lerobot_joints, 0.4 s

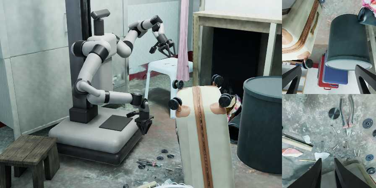R joints -6 58 -31 -123 -59 -37 -77, 326 -162 250, 1 -1 -100, 24 97 -1, 18. L joints 36 107 95 -136 3 -46 -66, 385 157 626, 59 -13 -80, 10 99 -9, 80. Camera 881 -1712 1081, -33 88 -34, 94 35 0
{"right_j1.pos": -5.5, "right_j2.pos": 57.8, "right_j3.pos": -31.1, "right_j4.pos": -123.4, "right_j5.pos": -59.0, "right_j6.pos": -37.5, "right_j7.pos": -77.1, "right_grip.pos": 20, "left_j1.pos": 36.2, "left_j2.pos": 106.8, "left_j3.pos": 95.4, "left_j4.pos": -135.5, "left_j5.pos": 3.0, "left_j6.pos": -46.0, "left_j7.pos": -65.6, "left_grip.pos": 89}

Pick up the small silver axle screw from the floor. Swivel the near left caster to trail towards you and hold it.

{"right_j1.pos": -3.7, "right_j2.pos": 54.2, "right_j3.pos": -31.3, "right_j4.pos": -119.8, "right_j5.pos": -62.7, "right_j6.pos": -36.7, "right_j7.pos": -75.5, "right_grip.pos": 20, "left_j1.pos": 39.6, "left_j2.pos": 113.5, "left_j3.pos": 97.2, "left_j4.pos": -131.2, "left_j5.pos": 2.3, "left_j6.pos": -44.5, "left_j7.pos": -63.3, "left_grip.pos": 88}
